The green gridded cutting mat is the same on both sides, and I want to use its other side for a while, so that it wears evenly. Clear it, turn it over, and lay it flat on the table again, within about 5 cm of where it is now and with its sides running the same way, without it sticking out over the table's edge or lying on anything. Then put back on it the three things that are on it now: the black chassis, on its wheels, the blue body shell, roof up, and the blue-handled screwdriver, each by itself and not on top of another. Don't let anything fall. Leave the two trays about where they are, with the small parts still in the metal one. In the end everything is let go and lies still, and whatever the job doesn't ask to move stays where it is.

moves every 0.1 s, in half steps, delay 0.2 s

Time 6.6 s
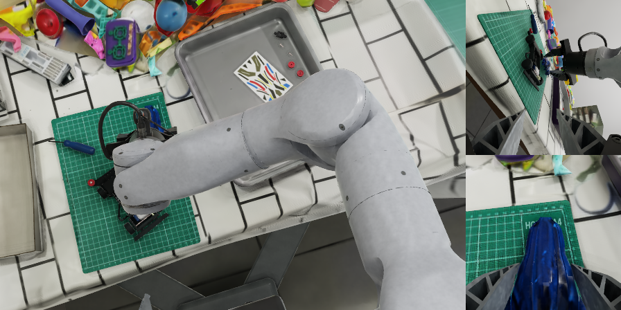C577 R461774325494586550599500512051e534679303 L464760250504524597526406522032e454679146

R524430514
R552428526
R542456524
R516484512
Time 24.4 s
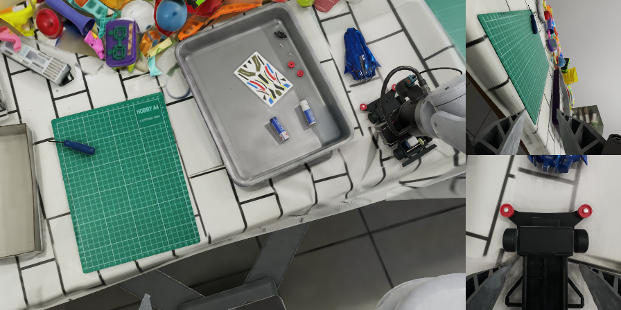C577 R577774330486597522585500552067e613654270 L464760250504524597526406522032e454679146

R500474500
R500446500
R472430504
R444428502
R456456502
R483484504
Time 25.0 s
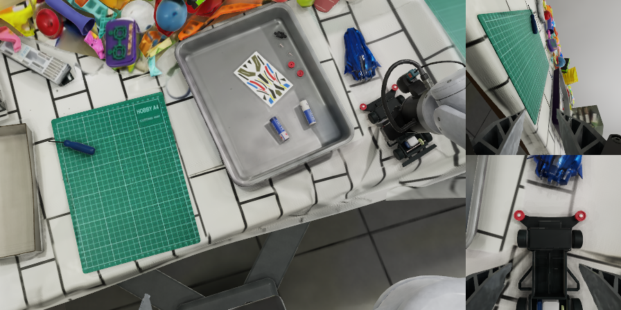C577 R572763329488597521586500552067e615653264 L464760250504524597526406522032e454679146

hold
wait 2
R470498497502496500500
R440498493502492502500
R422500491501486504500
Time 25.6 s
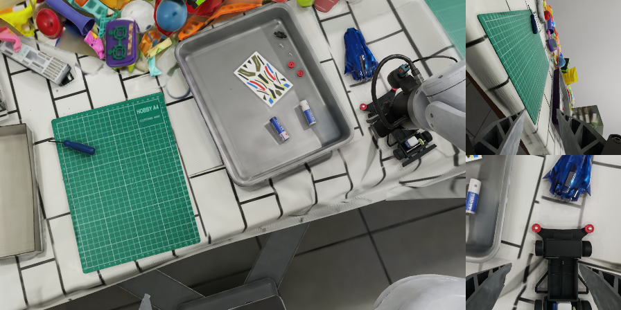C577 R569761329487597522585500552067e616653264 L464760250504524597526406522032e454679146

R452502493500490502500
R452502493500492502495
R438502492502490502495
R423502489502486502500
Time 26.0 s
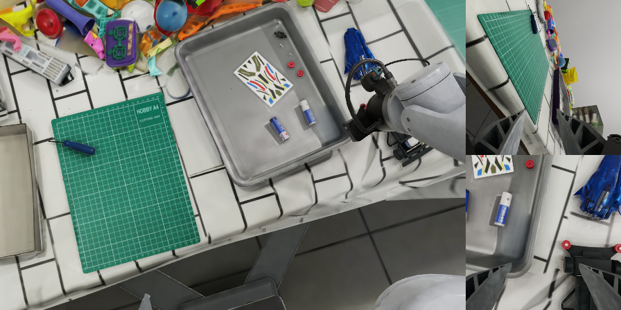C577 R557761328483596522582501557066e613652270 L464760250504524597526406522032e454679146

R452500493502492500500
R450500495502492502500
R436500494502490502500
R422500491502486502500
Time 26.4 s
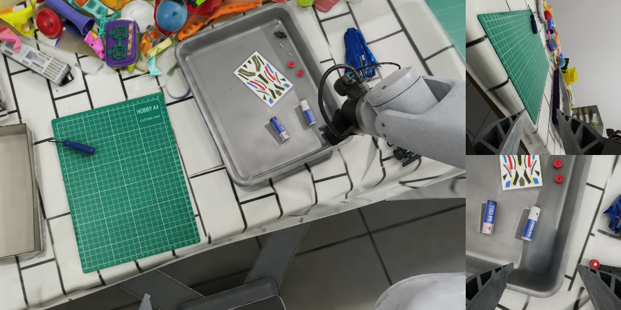C577 R547761327481596523579501562063e610652276 L464760250504524597526406522032e454679146

R450500493502492502500
R450502493502492502494
R436502492502490502494
R423500489502486502500
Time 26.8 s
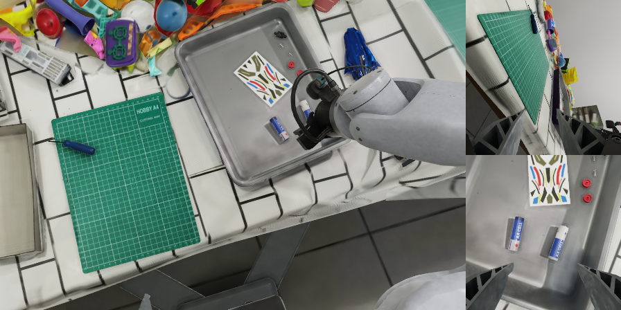C577 R535761326478595523575501566062e605653283 L464760250504524597526406522032e454679146

R451500491500492502500
R450500493502492502500
R436502494502490502500
R422502491502488502500
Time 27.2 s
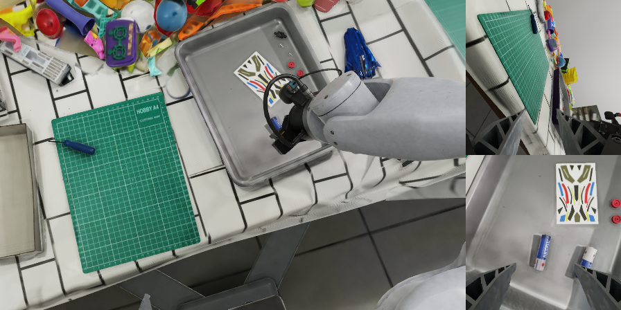C577 R523761325475594523571502571058e598653290 L464760250504524597526406522032e454679146

R452500495502492502500
R452500493502492502494
R439502497502490502494
R422500493502488502500
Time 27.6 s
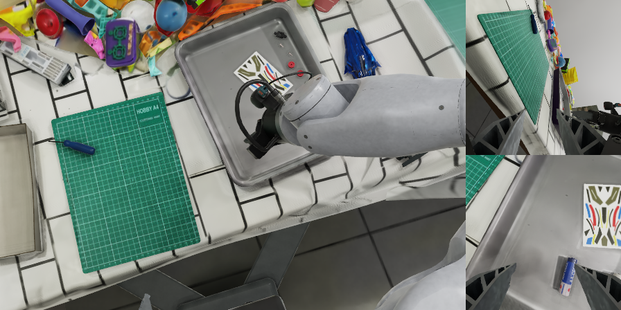C577 R511761324473594522566502575055e591655296 L464760250504524597526406522032e454679146

R452502495502492500500
R450502493502492502500
R438502494503492503500
R422500491503488503500
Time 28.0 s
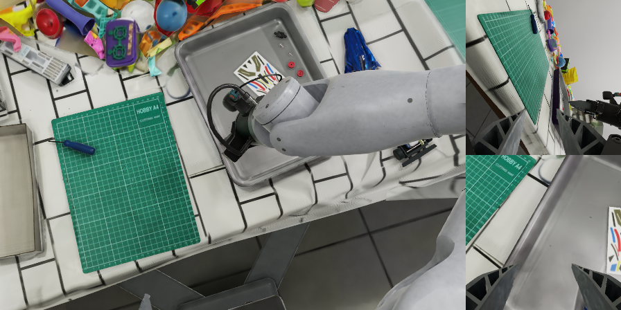C577 R500761323470593521562502579053e583656301 L464760250504524597526406522032e454679146

R450500493500492502500
R452500495502492502494
R440502495502490502494
R423500489502488502500
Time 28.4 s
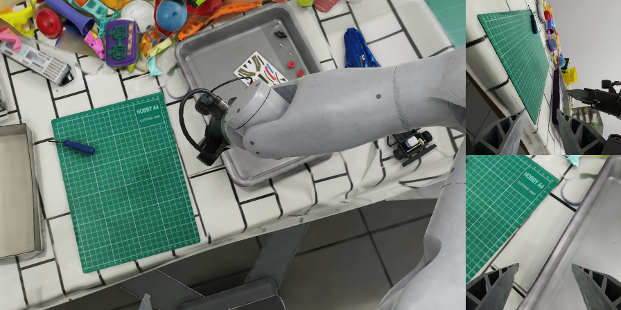C577 R489761322467592521557502582050e574658305 L464760250504524597526406522032e454679146

R450500493502494502500
R450502493502492502500e468516507
R440502495502490502500
R425500489502488502500
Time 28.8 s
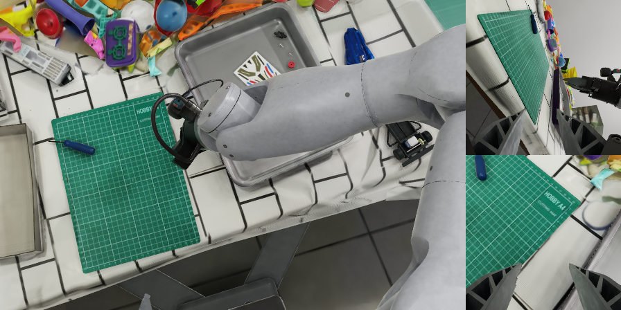C577 R477761321465591520552502585047e566660308 L464760250504524597526406522032e454679146

R453502491502494500500
R451502491502494502494
R436502494502490502494
R422498491503488503500
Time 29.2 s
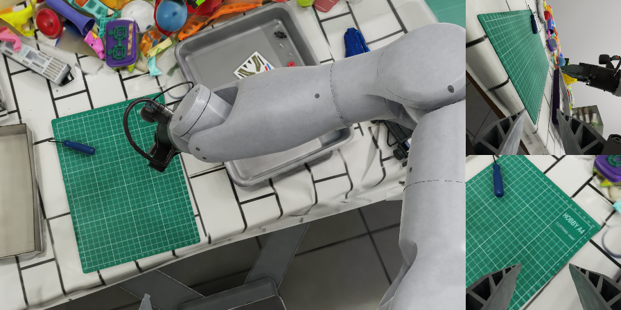C577 R467761319463591519548501588046e558662309 L464760250504524597526406522032e454679146

R450500493502492502500
R451500491500492502500
R438502494502492502500
R428498490503490503500
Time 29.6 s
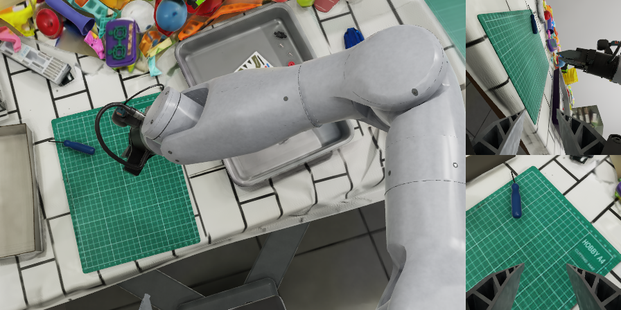C577 R454761319460590517542501591042e548664309 L464760250504524597526406522032e454679146

R453500491502492502500
R461500493502494502495
R462502496502494500495
R461500493502494500500
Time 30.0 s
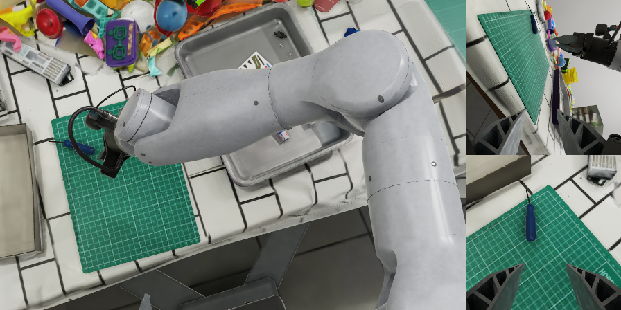C577 R444761317458589516537501593041e540665308 L464760250504524597526406522032e454679146

R468500495502496502500
R476500497
R480500498500498500500
R482500496
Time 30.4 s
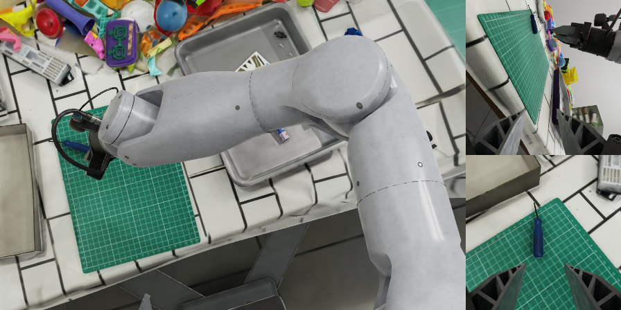C577 R438761317456589516534500594037e535666307 L464760250504524597526406522032e454679146

R484500496500496500500
R488502497
R490500500
R488500497
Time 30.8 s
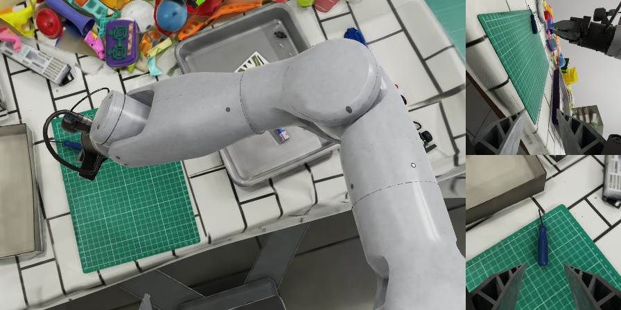C577 R435761316456589515533500594037e533667307 L464760250504524597526406522032e454679146

R490502498500498502500
R495502497
hold
hold
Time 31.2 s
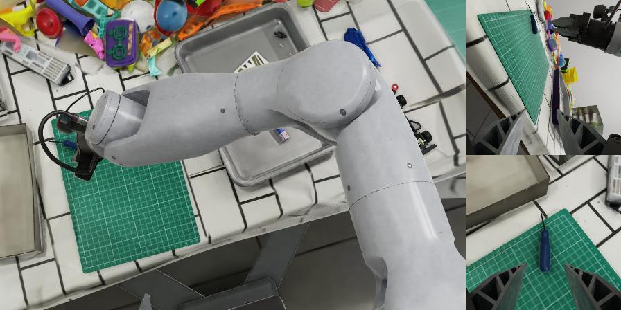C577 R433761316456588514532500595037e531667306 L464760250504524597526406522032e454679146

hold
R487528505
R475554511500498500500
R470568506
R479544501
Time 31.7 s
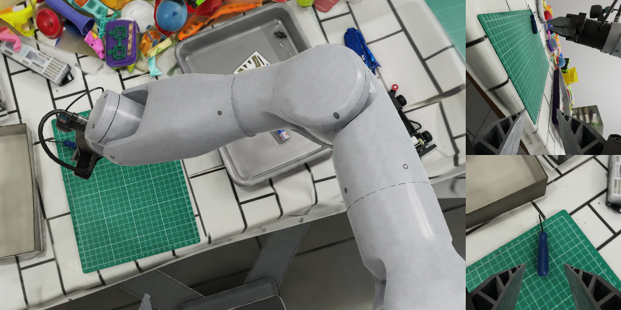C577 R431766318455588514531500595037e528669305 L464760250504524597526406522032e454679146

R488530497
R490528500
R496520499500498498463
R497506495500498500463
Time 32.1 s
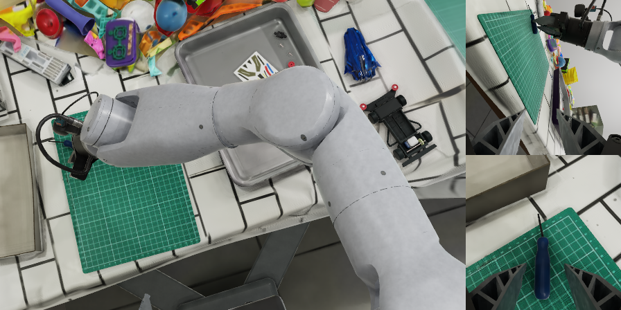C577 R428773319455588514531500595037e523674301 L464760250504524597526406522032e454679146

R498500498500500500478
R500500498500500500486
R500500498500500500486
R500500498500500500486
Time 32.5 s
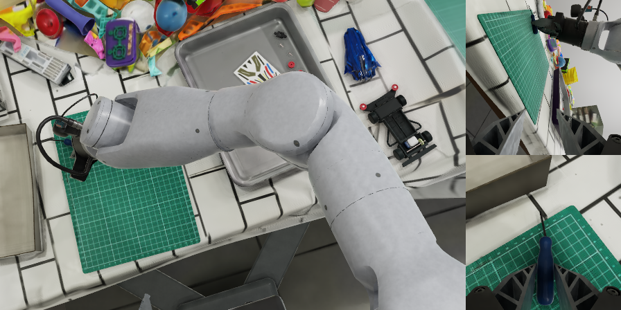C577 R428775318455588514530500595015e522674301 L464760250504524597526406522032e454679146

R500474500
R500446500
R524428510
R554428514
R544456516
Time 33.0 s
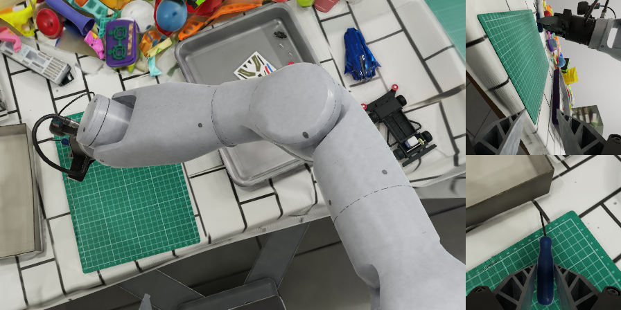C577 R429766317455588514530500595015e525671303 L464760250504524597526406522032e454679146

R516482512
hold
hold
hold
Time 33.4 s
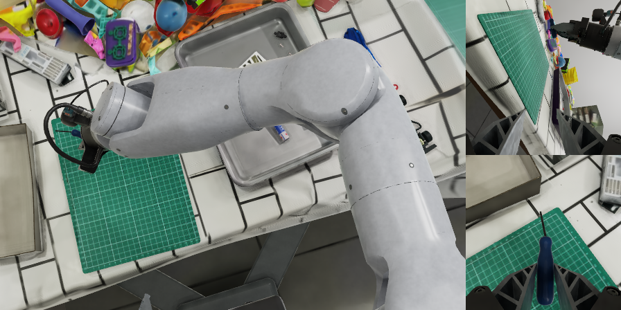C577 R435761319455588514530500595015e533666307 L464760250504524597526406522032e454679146

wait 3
R530500505500508500490
R559500509500516500490
R575502515500520500490
R547500511500512500490
R545500508498512500490
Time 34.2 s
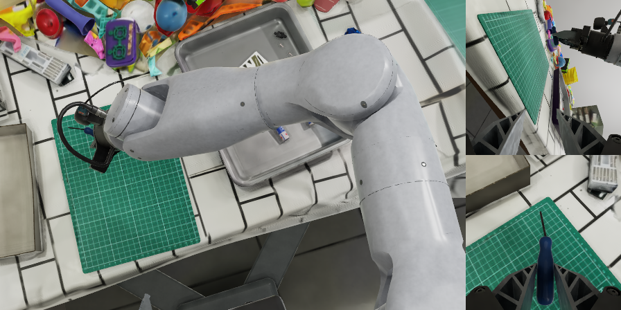C577 R444761321457588519539499592015e539666308 L464760250504524597526406522032e454679146

R559500509500516502490
R575500513500520500490
R550502507498512500490
R546502506500512500490
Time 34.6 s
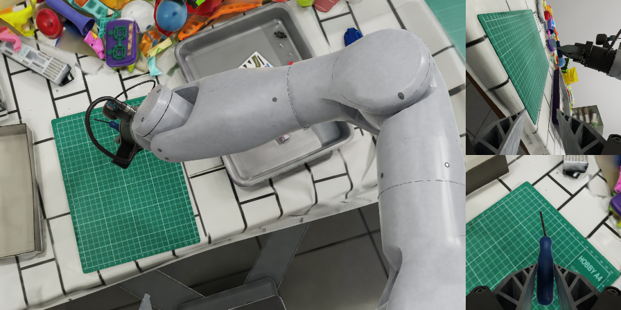C577 R455761323459588523549500587015e549665309 L464760250504524597526406522032e454679146

R561502510500516500490
R575504511498518500490
R549502509500512500490
R547502509500514500490
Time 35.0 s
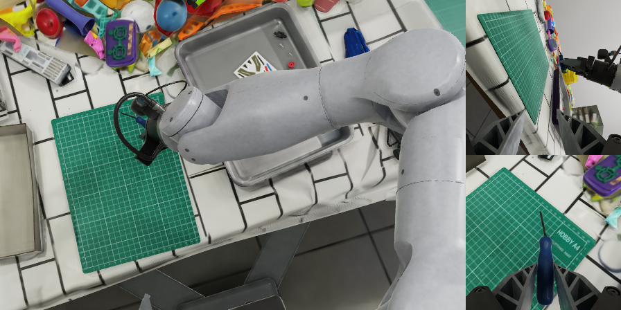C577 R465761324461588526556500583015e557665308 L464760250504524597526406522032e454679146

R561500510500518500490
R577504511500520500490
R550504505500512500490
R548504507498512500490
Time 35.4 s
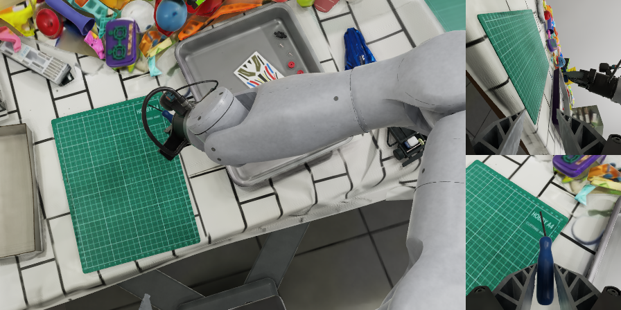C577 R478760326465588532566500575015e568664306 L464760250504524597526406522032e454679146

R559500509500516500490
R577502513500520500490
R550502507500512500490
R549504509500514500490
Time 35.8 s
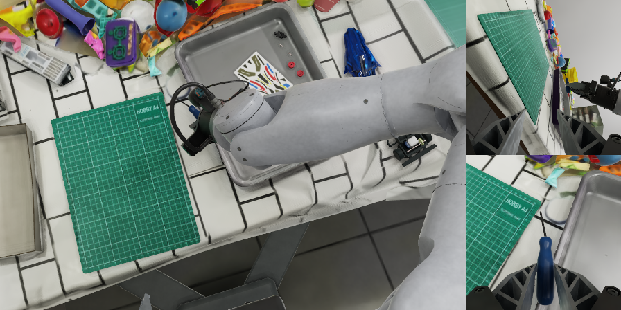C577 R487761328468588534573500569015e575663304 L464760250504524597526406522032e454679146

R559506509500520500490
R566510509500520500490
R542536503498510500490
R526562502
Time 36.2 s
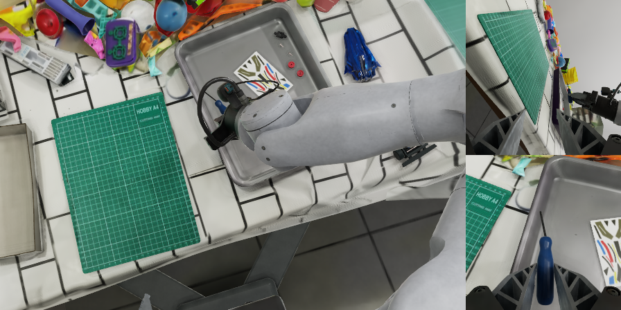C577 R500761330472588538581500558015e582663301 L464760250504524597526406522032e454679146

R520564500500502498490
R511548496
R503534497
R498518498500500500517
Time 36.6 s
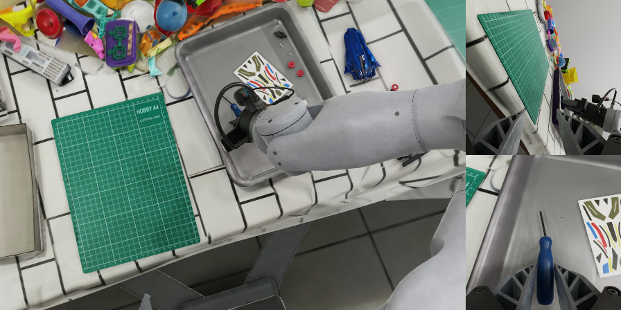C577 R504772331473588539582500557015e583666299 L464760250504524597526406522032e454679146

R498508498500500500517
R500502500500500500513
R500502500
hold
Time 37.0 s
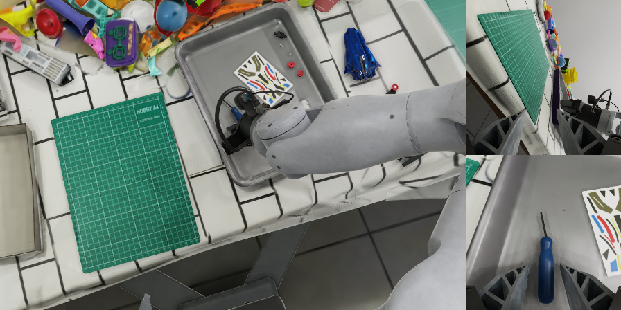C577 R504774330473588539582500557031e582668300 L464760250504524597526406522032e454679146

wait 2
R500474500
R500446500
R472430506
R446430512
